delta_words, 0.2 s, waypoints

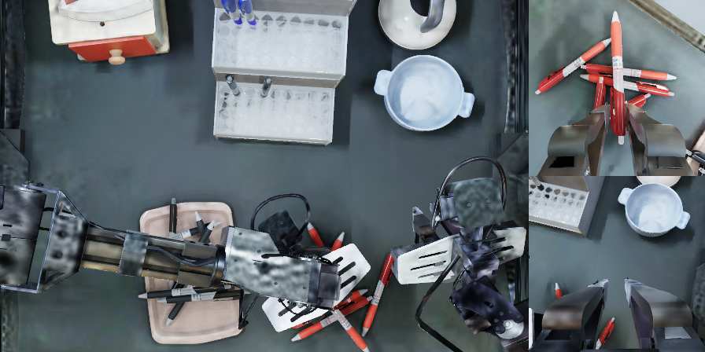R 217 675 -32, -14 83 54, 98 4 20, 16. L 100 785 -163, 22 94 -25, -82 4 -58, 11. Camera 852, 1 100 2, 100 -1 0

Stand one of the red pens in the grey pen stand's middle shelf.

R right 14 down 4 near 7 tipnear 4 cw 3 close 1 L left 1 up 46 away 7 tipaway 4 cw 3 tipright 1 close 11
